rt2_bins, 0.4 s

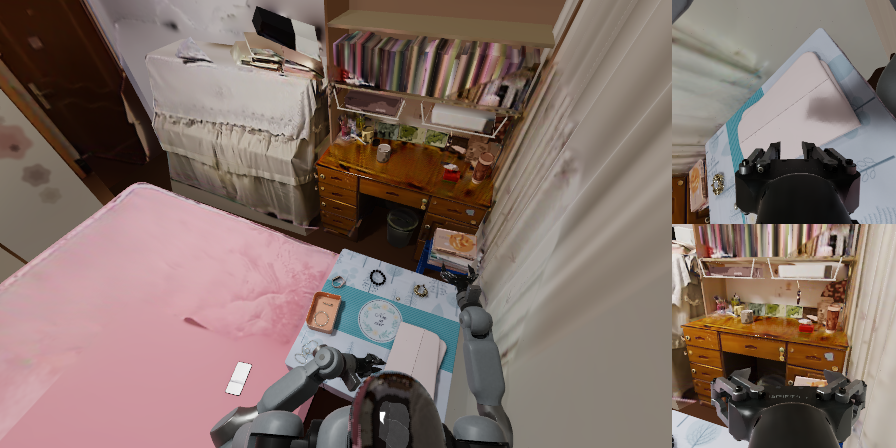R 654 -397 283, 97 -9 -24, -9 -100 0, 102. L 279 -67 132, 17 -68 -71, -52 55 -66, 31. Camera -46 66 1332, 66 4 -75, 2 -100 -3

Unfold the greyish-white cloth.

0 128 128 128 128 128 128 0 126 55 120 169 106 45 179
